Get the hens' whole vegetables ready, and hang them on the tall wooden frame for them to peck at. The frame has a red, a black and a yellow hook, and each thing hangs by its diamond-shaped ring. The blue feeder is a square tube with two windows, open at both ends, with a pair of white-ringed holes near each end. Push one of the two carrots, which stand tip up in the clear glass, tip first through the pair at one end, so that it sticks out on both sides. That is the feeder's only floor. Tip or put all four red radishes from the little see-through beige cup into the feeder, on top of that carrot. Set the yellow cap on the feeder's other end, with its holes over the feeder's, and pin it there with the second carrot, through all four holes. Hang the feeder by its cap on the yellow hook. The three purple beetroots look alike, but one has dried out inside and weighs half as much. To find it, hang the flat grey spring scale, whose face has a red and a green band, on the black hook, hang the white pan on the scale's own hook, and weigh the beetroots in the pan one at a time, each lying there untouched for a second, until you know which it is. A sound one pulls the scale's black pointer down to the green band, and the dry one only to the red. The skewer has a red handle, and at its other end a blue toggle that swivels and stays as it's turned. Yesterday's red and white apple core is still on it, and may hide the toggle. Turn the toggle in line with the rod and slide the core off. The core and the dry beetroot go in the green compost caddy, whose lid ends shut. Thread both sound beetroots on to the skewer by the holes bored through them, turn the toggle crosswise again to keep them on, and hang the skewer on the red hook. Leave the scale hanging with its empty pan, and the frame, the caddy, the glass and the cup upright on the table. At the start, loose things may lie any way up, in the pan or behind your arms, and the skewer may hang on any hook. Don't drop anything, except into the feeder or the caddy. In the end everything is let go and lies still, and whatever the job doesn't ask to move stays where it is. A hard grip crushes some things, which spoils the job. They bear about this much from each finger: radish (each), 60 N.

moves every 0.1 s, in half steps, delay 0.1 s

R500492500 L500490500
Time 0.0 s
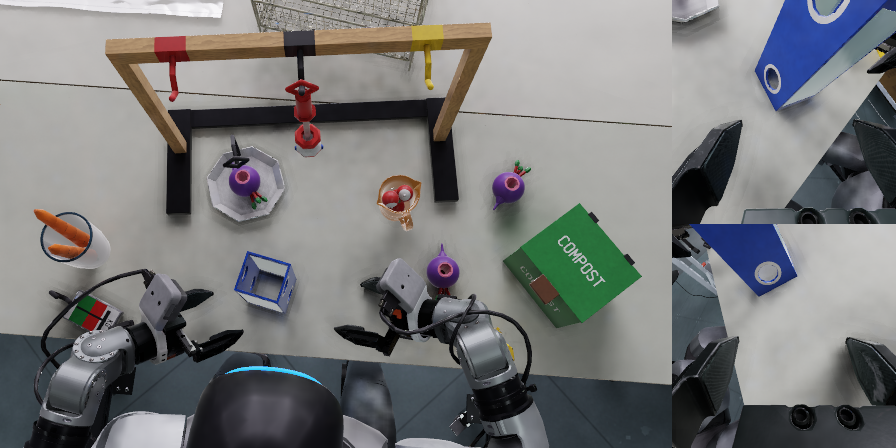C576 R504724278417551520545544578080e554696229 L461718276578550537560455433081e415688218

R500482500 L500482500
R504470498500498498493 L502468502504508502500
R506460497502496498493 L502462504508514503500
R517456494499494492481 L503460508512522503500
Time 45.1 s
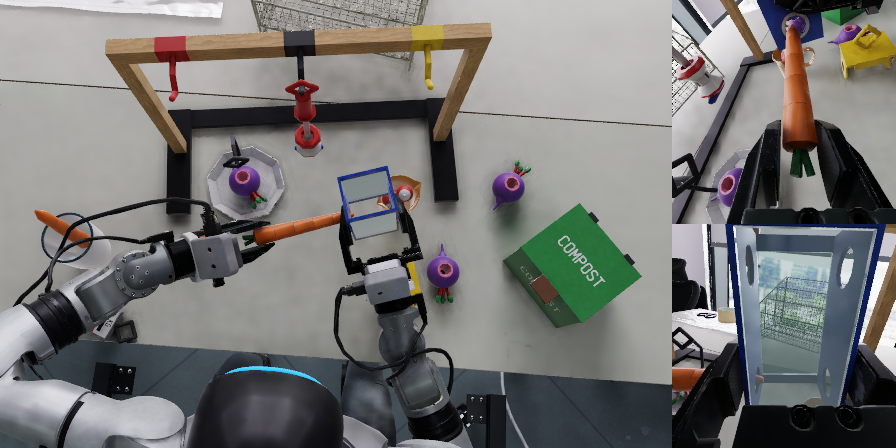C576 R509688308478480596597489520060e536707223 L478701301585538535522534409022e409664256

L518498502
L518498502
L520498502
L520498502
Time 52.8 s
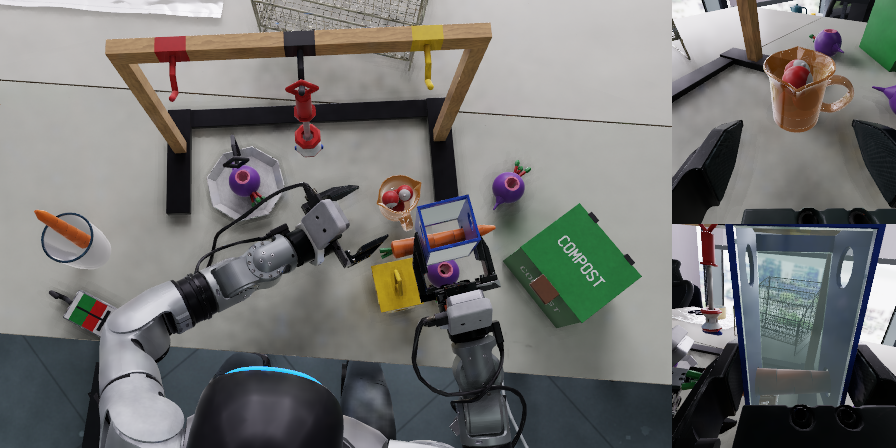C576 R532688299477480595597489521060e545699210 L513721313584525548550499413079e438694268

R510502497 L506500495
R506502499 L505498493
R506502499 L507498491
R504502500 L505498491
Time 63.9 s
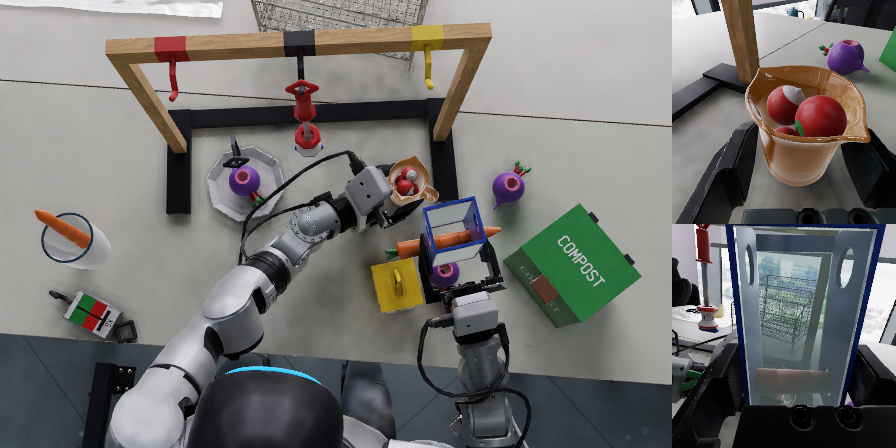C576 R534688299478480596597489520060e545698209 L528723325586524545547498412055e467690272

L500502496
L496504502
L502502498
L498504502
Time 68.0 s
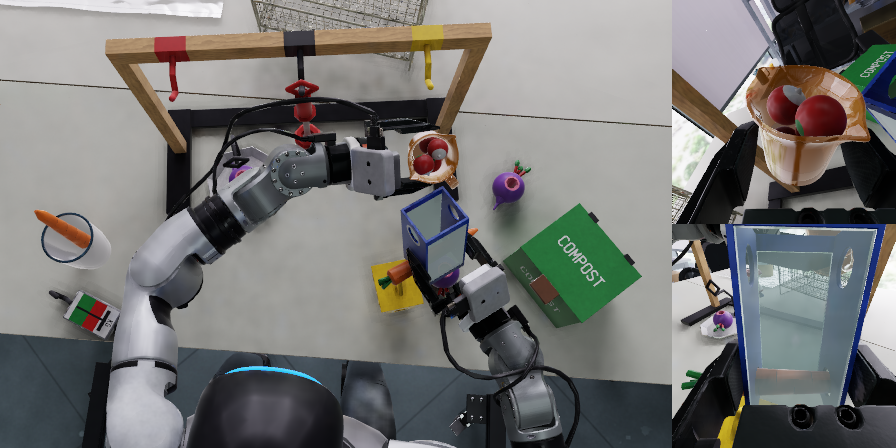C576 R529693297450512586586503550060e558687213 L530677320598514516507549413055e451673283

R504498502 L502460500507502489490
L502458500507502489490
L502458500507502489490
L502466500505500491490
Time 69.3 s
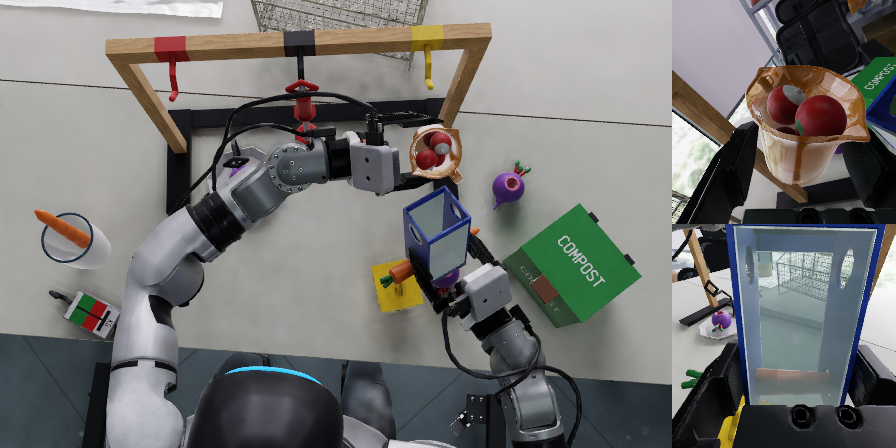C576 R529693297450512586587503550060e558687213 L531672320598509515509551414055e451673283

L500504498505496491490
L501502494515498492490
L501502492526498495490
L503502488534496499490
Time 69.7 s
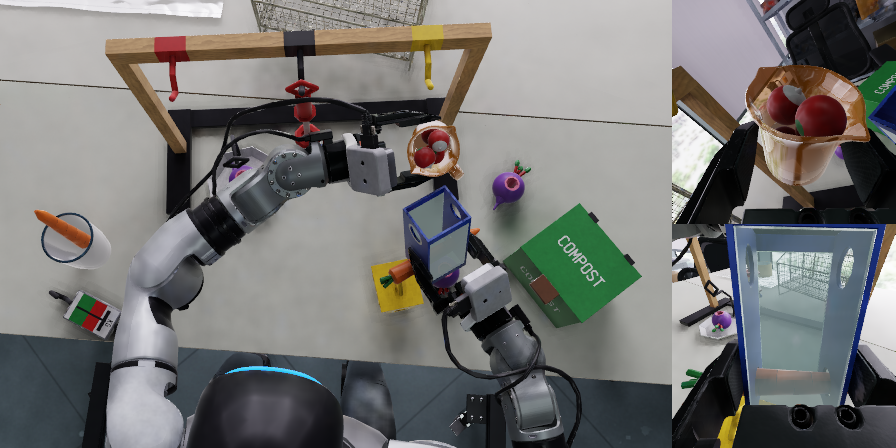C576 R529693297450512586587503550060e558687213 L530671320598502519515554417055e450674283

L503502486538496502490
L501502488538496502490
L499502490538496502490
L499502490539496504490
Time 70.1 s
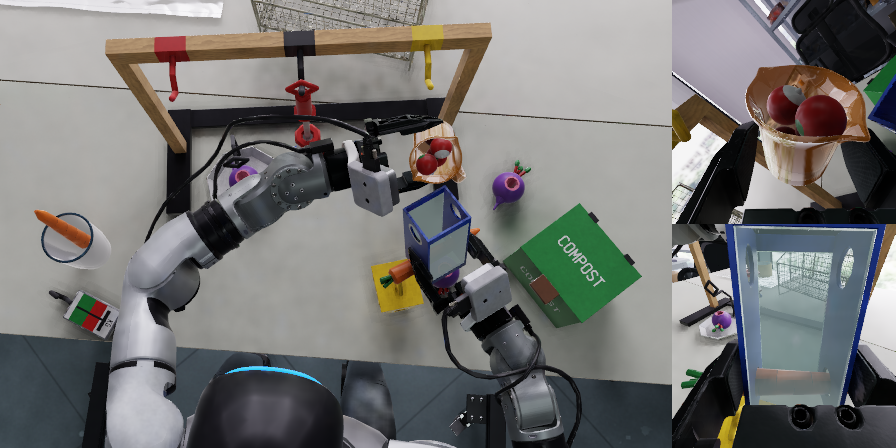C576 R529693297450512586587503550060e558687213 L531670319598497522517571432055e449675283

L497502492541496504490
L499500492541496504490
L499498490541496504490
L499498492541496504490
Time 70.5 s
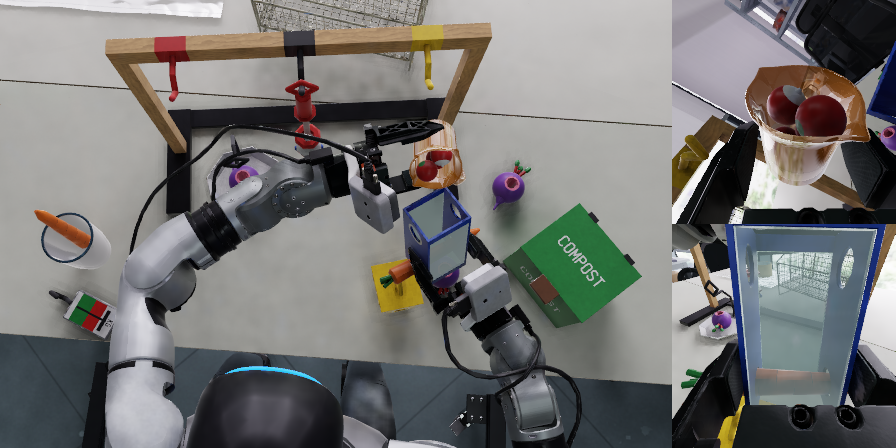C576 R529693297450512586587503550060e558687213 L531669318597492523519585451055e448675283

L499496490540496502490
L501494490538496502490
L499496492539494504490
L499494492537496504490
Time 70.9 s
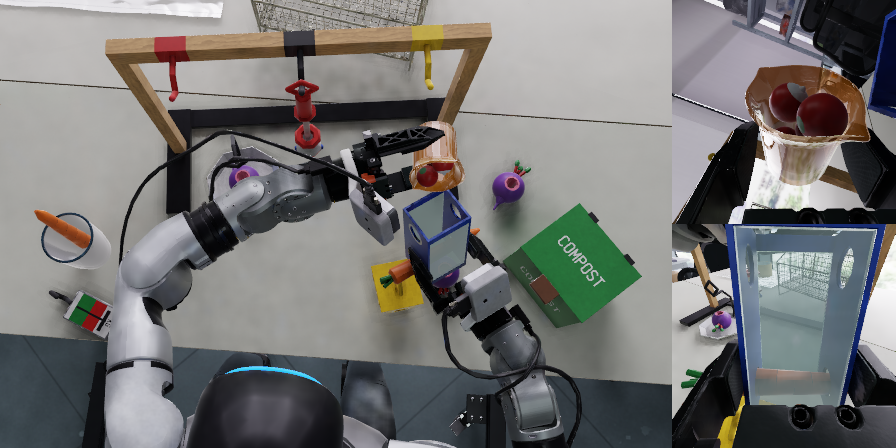C576 R529693297450512586587503550060e558687213 L530667316597487523519594472055e448674283

L497496494536494502490
L497496494534494502490e498506498
L499496492532494503490
L497494494528494501490
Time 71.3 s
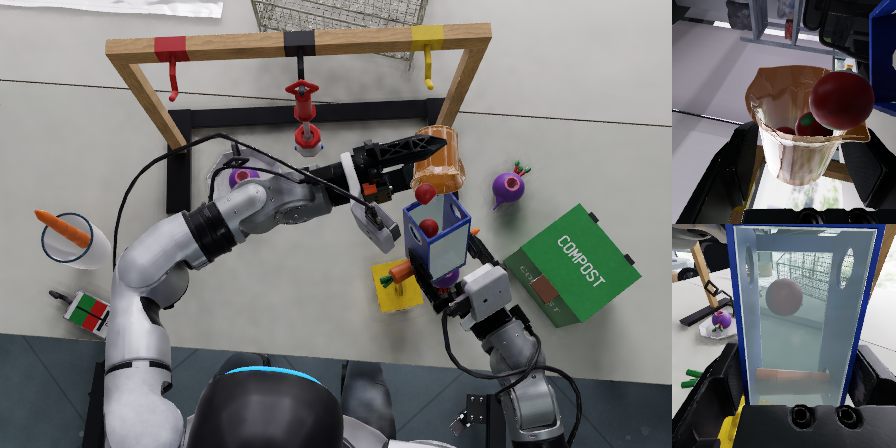C576 R529693297450512586587503550060e558687213 L530665315596484522518598493055e447673283

L497494494528496499490
L496498496528494501490
L496500496526494501490
L497500492526494501490
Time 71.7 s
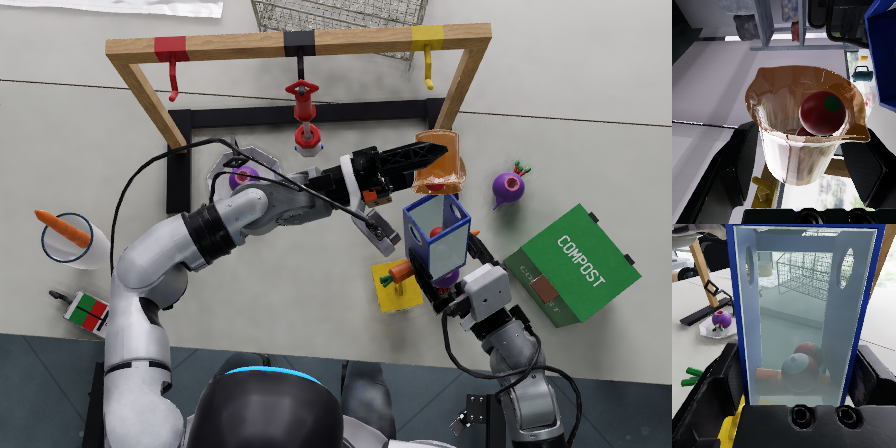C576 R529693297450512586587503550060e558687213 L530664313596480520519598509055e446674283

L499498492526494501490
L499500492528494503490
L497500494530494503490
L497498492530494501490
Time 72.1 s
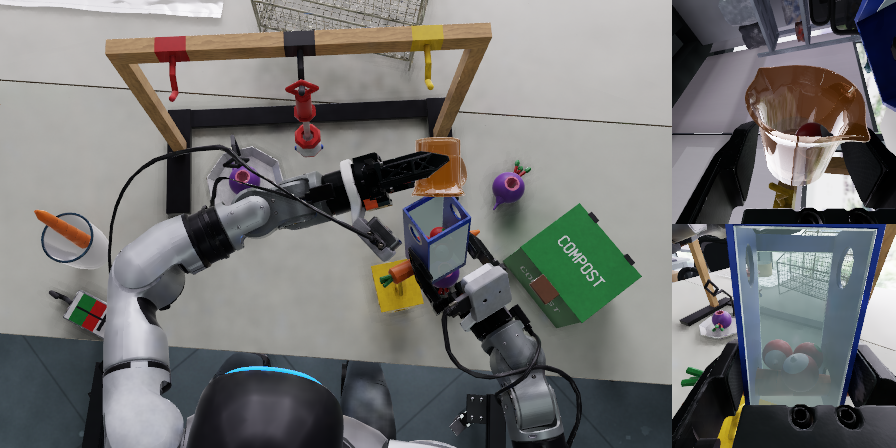C576 R529693297450512586587503550060e558686213 L530663311595477519518595524055e446673283

L497496492532494501490
L497496492528494501490
L497500494526494501490
L498500496520496500490
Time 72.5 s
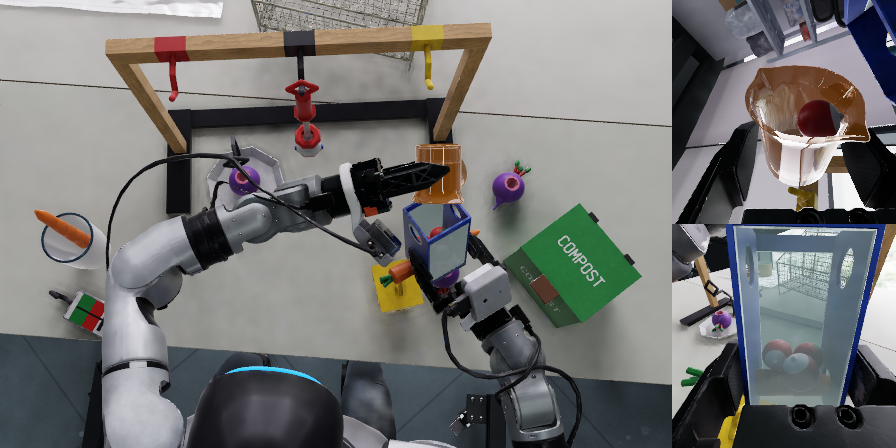C576 R529693297450512586587503550060e558686213 L530662310595474517517590540055e445673283

L498500498516496500490
L498502500508496501490
L498502502504496502490
L498502504
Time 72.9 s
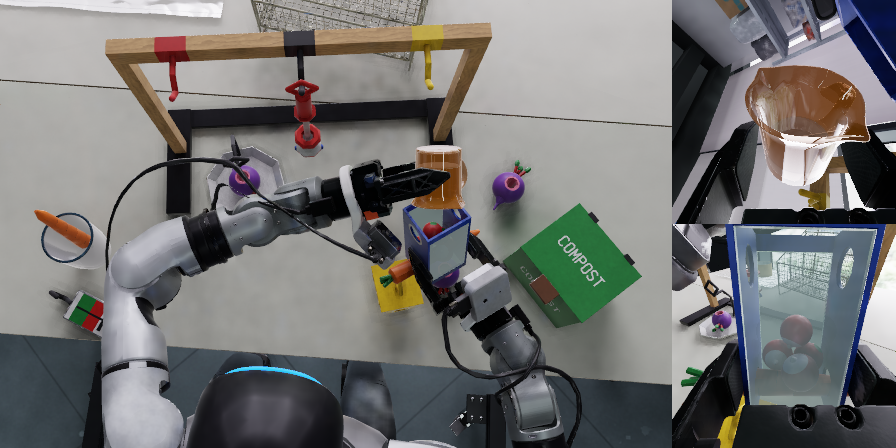C576 R529693297450512586587503550060e558686213 L530661309595473515517587547055e445673283

L499504506
L497504506
L498502504
hold
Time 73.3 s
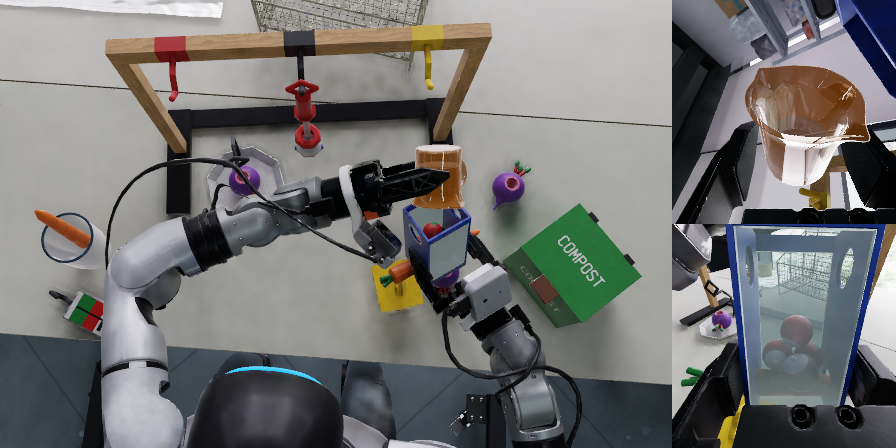C576 R529693297450512586587503550060e558686213 L530661309595473516516587547055e445673283

hold
hold
L500500504496500498490
L499500508492502499490
L500498520482502500490
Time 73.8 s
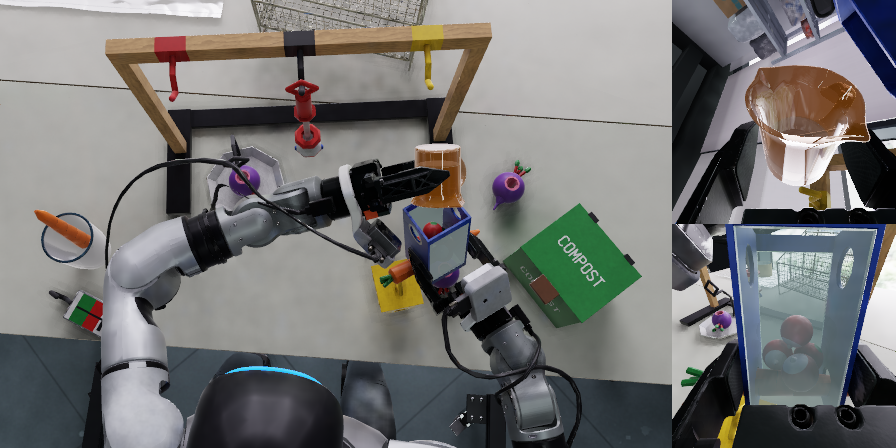C576 R529693297450512586587503550060e558686213 L530662309595474517516587547055e445673283

L501492528472504499490
L502490540461504496490
L503494544455506497490
L501500548451506497490
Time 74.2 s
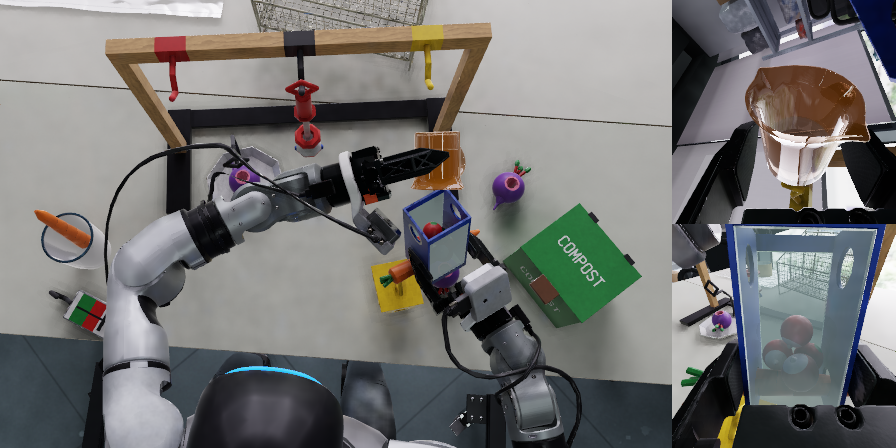C576 R529693297450512586587503550060e558686213 L530662314595477519516593532055e447671283

L499504550451506497490
L499506548453506495490
L499508544455504495490
L498508536461500494490
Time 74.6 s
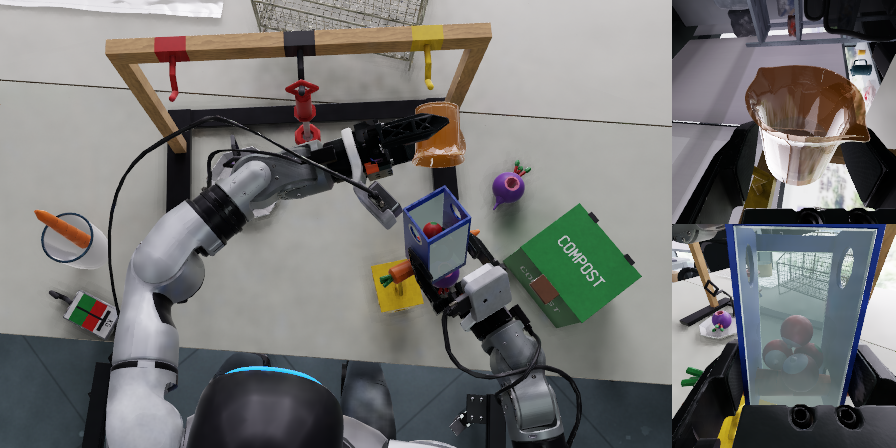C576 R529693297450512586587503550060e558686213 L531664323596483522517598505055e453670284

L497508528463498492490
L498510518465498492490
L499514514463496490490
L499524508459494490490
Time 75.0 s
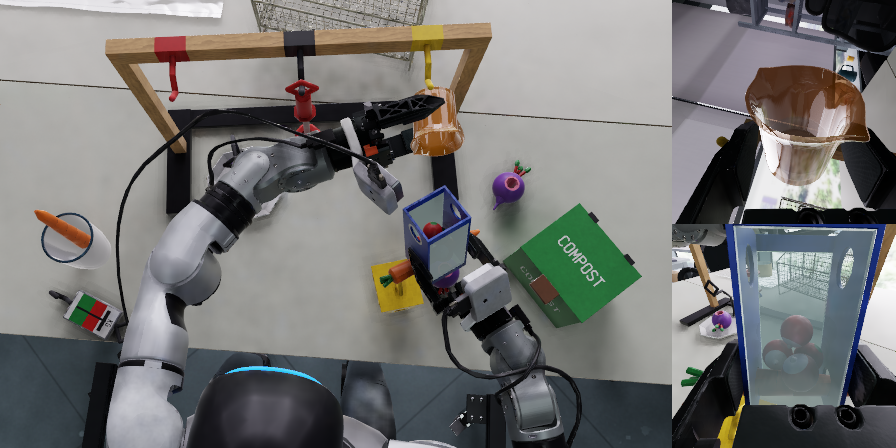C576 R529693297450512586587503550060e558686213 L530667327595485527519597485055e456671284

L500526504457494488490
L502528496455494489490
L498530498455492489490
R507500491 L497534492455494489490
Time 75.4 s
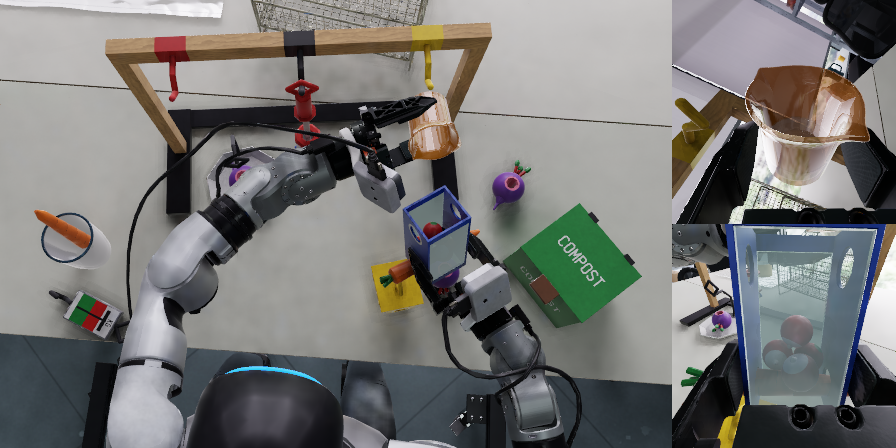C576 R529693297450512586587503550060e558686212 L530673329593489536526589461055e454676282

R514500482 L497536490455496489490
R525500471 L497540486453496489490
R531498465 L496542484453496491490
R531496467 L496546482455496491490
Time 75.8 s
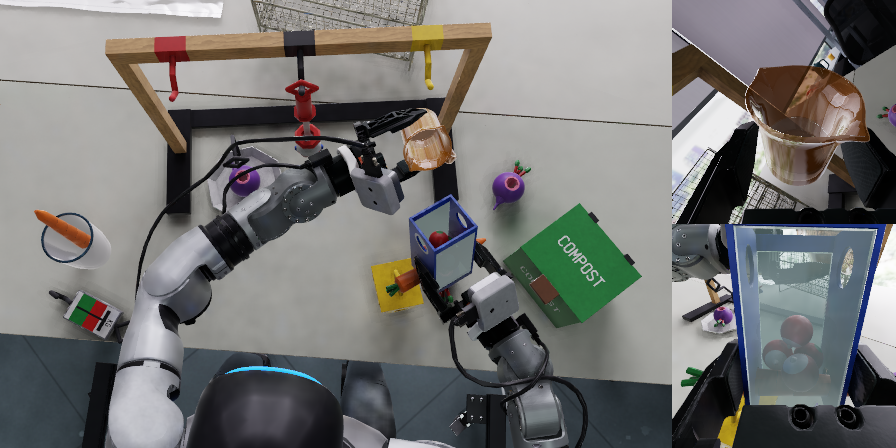C576 R532694294450513586586503550060e558685209 L529681327590495542532573440055e452682280

R527494473 L496548482455496491490
R516494484 L498554480455496491490
R509498493 L498554478455496491490
R504500498 L500558478455496491490
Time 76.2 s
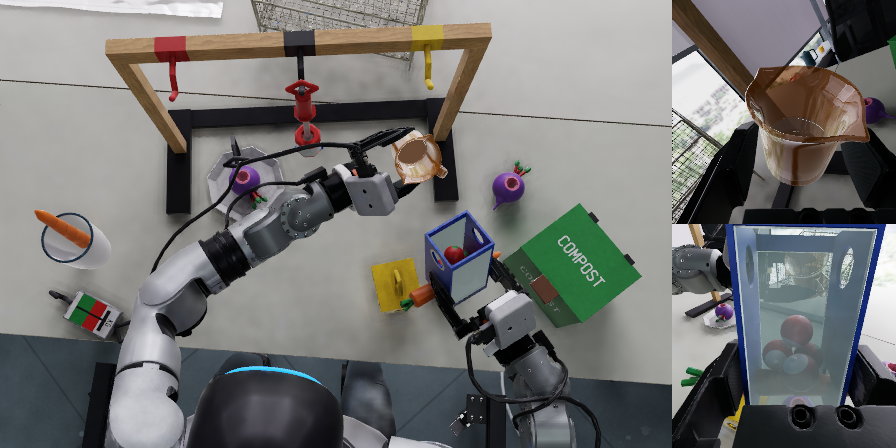C576 R536693289450512586586502550060e556683205 L527690326588503547537556426055e449686278

R504504498 L500558476453498491490e503534474
R504504498 L500562478453498491490e507534473
R504504498 L500564480455498491490
R502504498 L500564484459496492490
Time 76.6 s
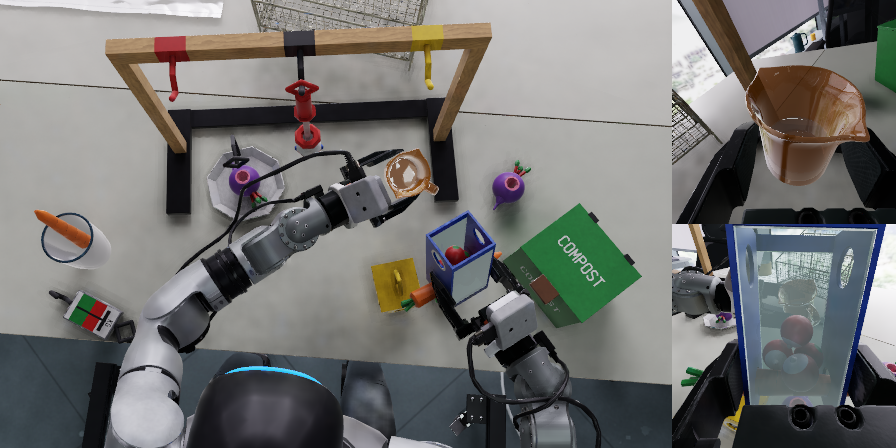C576 R536693289450512586586502550060e556683204 L525704322587515548543528414055e449692273

R502502500 L500564484461498494490
L501548486471500495490
L505538487479500494490
L507532487483500496490
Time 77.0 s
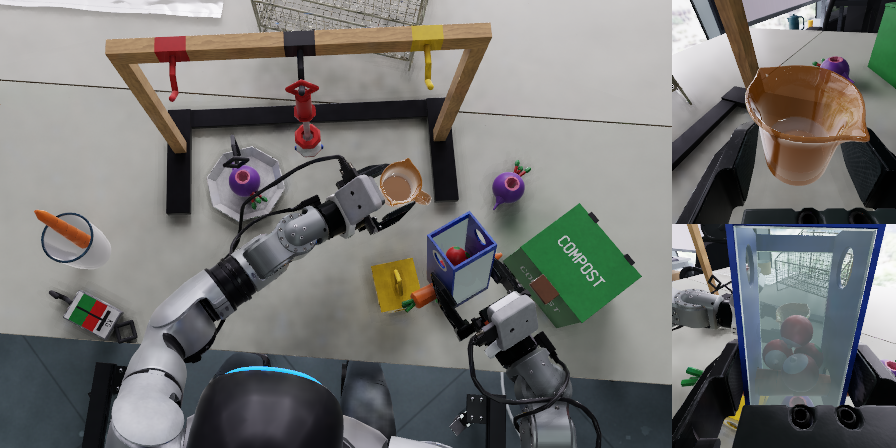C576 R536693289450512586587503550060e556683204 L524714321585523547546509412055e451695271

L507528487485502495490
L507524487489502495490
L509514487493502495490
L511510487495504494490
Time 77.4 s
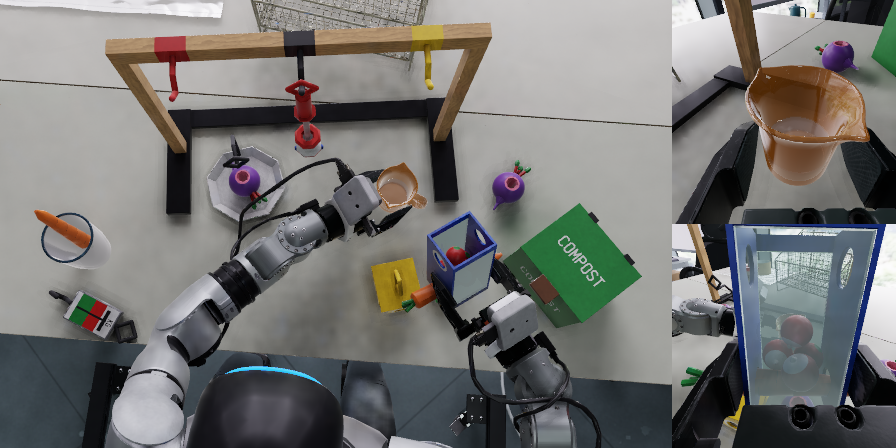C576 R536693289450512586587503550060e556683204 L523720321584526547548502412055e452696270

L509508487498504496490
L509512487498504496490
L511512487498504496490
L511512487
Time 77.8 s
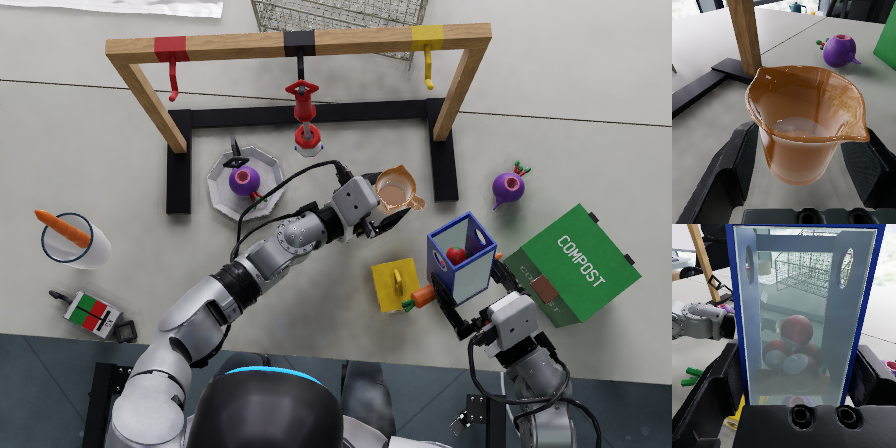C576 R536693289450512586587503550060e556683204 L523722321584526547548500412055e453696269

L511510487
L511504487
L511502487
L511502487500504498518
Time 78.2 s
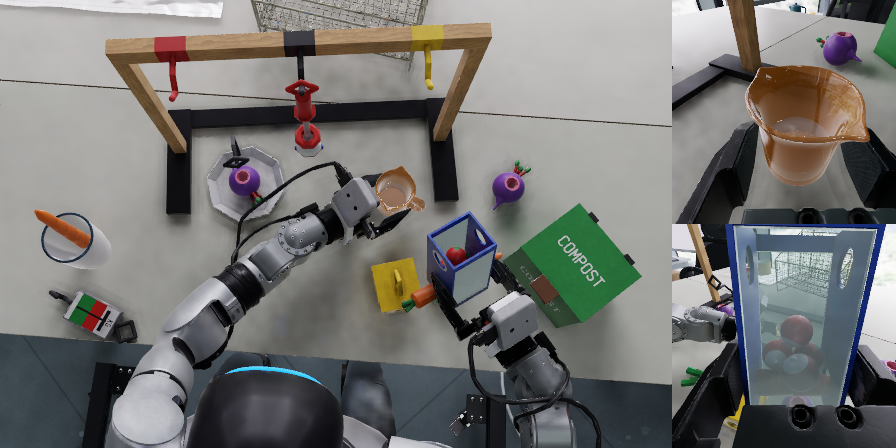C576 R536693289450512586587503550060e556683204 L523723321585526547548499413055e454697269

L511502487500504498518
L509502489500504498515
L505502491
L502504496
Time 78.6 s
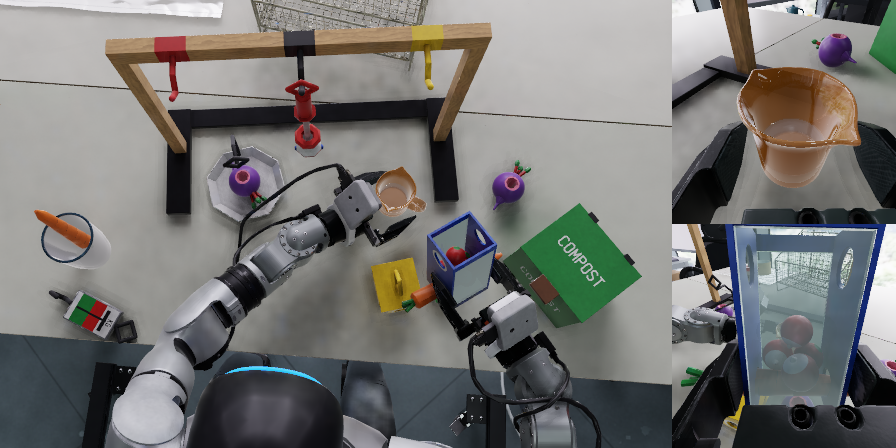C576 R536693289450512586587503550060e556683204 L524723320586525545547499412071e454697269

hold
hold
hold
hold
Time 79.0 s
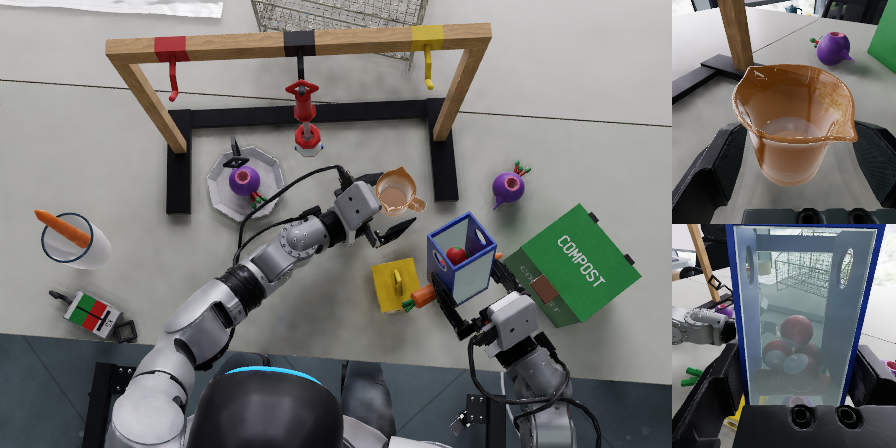C576 R536693289450512586587503550060e556683204 L524723320586525545547498412071e455697268

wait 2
L496498496
L489496493
L476490484
L464486484
L459476474
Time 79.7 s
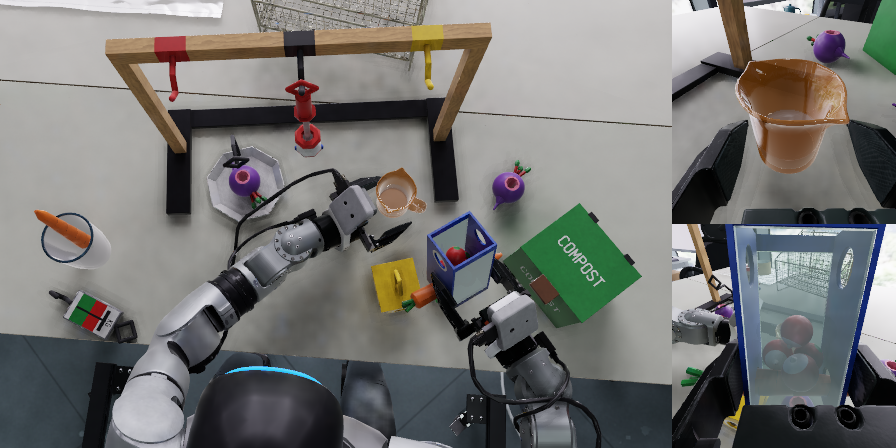C576 R536693289450512586587503550060e556683204 L521723318586525544546499411072e450698267

L460466466500502500500
L465456457500506500496
L473446451498510500500
L485440437498516500494
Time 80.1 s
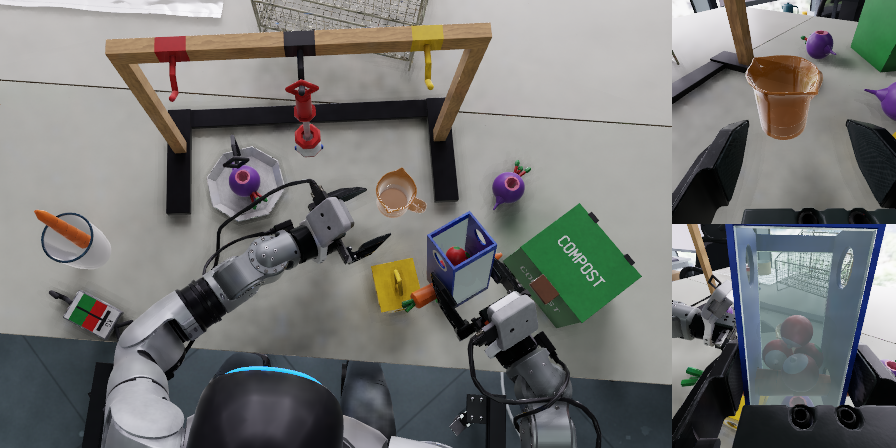C576 R536693289450512586587503550060e556683204 L514718312587526543544500410069e439698265

L493438430498518502500
L500456424498520502500
L503474427496520502500
L502488438496516502500
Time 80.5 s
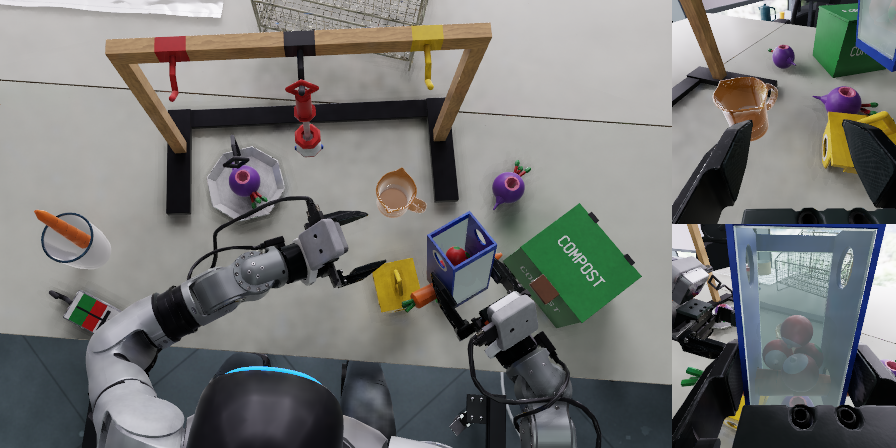C576 R536693289450512586587503550060e556683204 L513710299591528532533499406065e432696264

L501500450498514504500
L500510460498510504500
L499512470500508504500
L498512478500506502500
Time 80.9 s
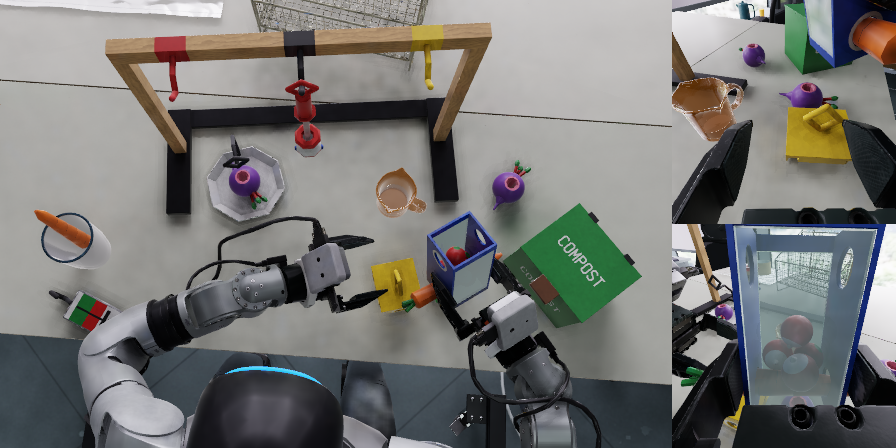C576 R536693289450512586587503550060e556683204 L514710290593530523525498403065e430695263

L496510484500504502500
L497506490
L497506492500502502500
L497508490
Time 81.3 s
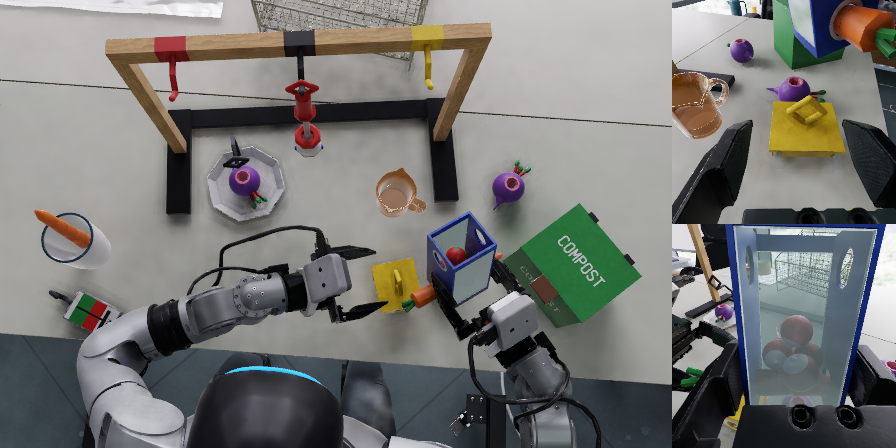C576 R536693289450512586587503550060e556683204 L514711287593530520522498402065e430696262

L497510488502502502500
L497510490502502502500
L496504496
L496502500
